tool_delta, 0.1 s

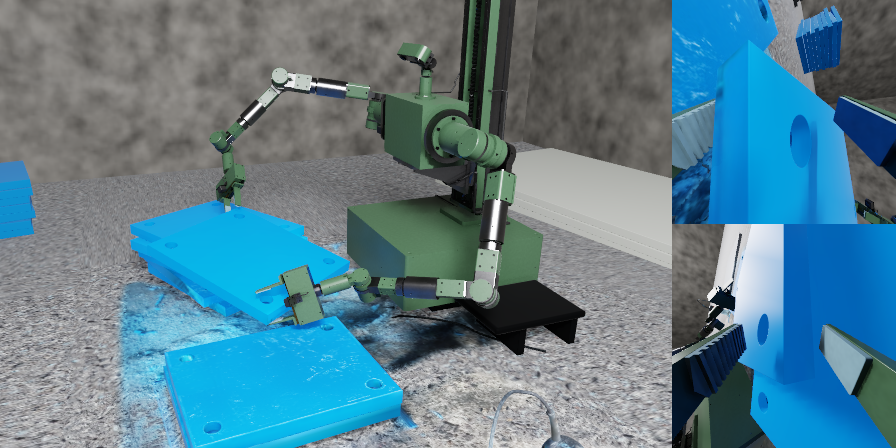R -376 686 2047, 18 60 -78, -57 71 41, 68. L -199 796 1499, -95 33 -1, -32 -91 26, 86. Camera 965, 0 34 94, 100 0 0

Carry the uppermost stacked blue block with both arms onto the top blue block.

R498498502508505506505 L499499501500500500500
